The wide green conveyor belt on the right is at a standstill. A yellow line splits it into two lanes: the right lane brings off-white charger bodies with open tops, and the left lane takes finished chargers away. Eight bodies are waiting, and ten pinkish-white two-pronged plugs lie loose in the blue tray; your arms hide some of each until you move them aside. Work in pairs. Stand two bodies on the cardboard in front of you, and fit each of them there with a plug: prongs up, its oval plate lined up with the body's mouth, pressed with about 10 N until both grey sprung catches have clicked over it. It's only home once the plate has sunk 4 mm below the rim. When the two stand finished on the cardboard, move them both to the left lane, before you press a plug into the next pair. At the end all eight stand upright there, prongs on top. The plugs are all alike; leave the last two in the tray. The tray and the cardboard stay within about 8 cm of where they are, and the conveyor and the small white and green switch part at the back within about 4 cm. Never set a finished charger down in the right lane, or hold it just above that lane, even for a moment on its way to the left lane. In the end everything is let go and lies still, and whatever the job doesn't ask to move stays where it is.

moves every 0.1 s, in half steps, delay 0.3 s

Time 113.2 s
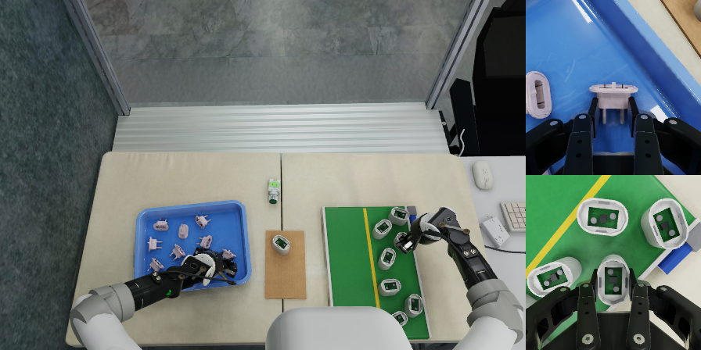C560 R607801366485598514573501568037e623728297 L476814356525587543413501549031e423730296

R382480477499494489490
R364500472498488496490
R362500471498486505490
R366506467499488507490
R366510462500492509490e456518524
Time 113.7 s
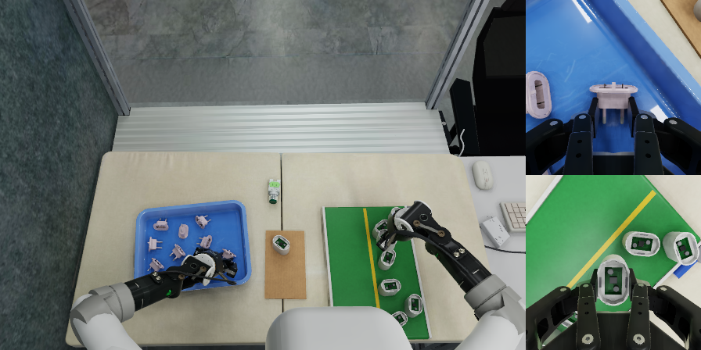C560 R587788361494599513572496569037e624727297 L476814356525587543413501549031e423730296

R370516456500496509490e451518523
R374516459
R372524455502502504490
R372530451503504505490
R383546452
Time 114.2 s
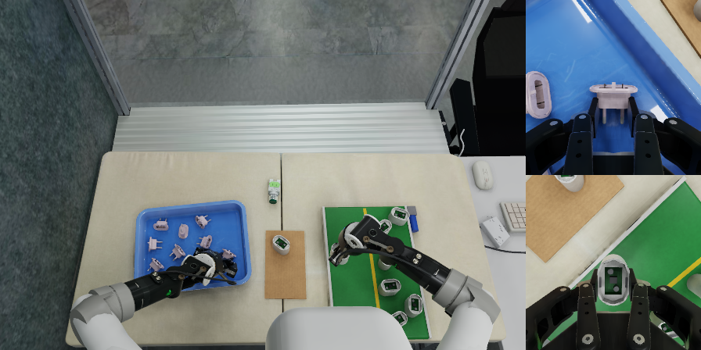C560 R555791352488599512568500573037e612733302 L476814356525587543413501549031e423730296

R392560457502502504490e423534502
R428562470e443526497
R461556483
R486540494
R491524495
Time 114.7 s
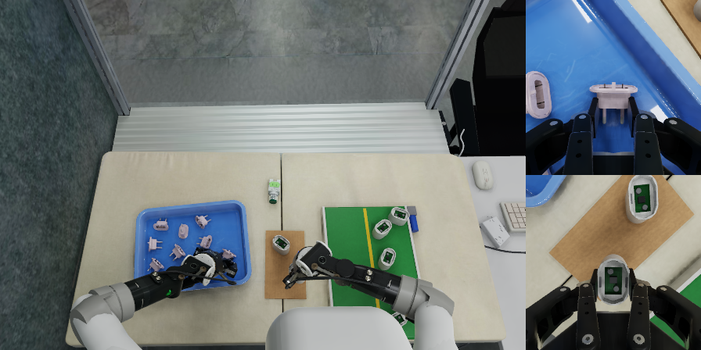C560 R529801342486598514571500571037e595742304 L476814356525587543413501549031e423730296

R496508502501500502514
R496502500501500502514
R498500501500500500511
hold
hold
